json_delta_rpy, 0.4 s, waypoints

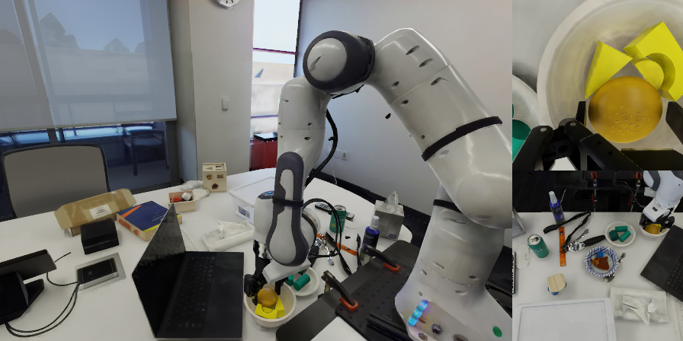R 353 170 33, -8 3 -100, 15 99 2, 79. Camera -69 565 673, 73 -58 -36, -61 -79 3

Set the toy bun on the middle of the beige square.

{"arm": {"position": {"x": 0.3, "y": -0.5, "z": 0.1}, "rotation": {"roll": 0.0, "pitch": 0.0, "yaw": -0.1}, "grip": 0.44}}
